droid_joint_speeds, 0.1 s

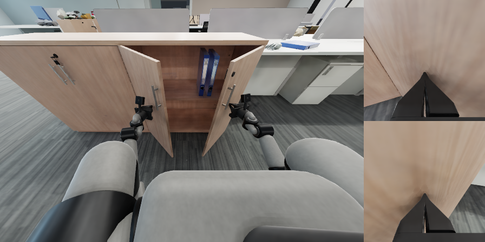R joints 15 30 13 -128 27 24 -16, 590 -249 589, 95 29 -14, 30 -96 0, 0. L joints 19 13 18 -130 9 28 -30, 583 256 580, 95 -28 -14, -29 -96 0, 0. Torso joints 245. Base. Camera 63 59 984, 70 0 -72, 0 -100 0

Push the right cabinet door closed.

[-0.28, -0.06, -0.17, 0.05, -0.04, 0.01, 0.02, 1.00, -0.29, -0.03, -0.15, 0.04, 0.00, 0.06, 0.00, 1.00, 0.000, 0.000, 0.000, 0.00]
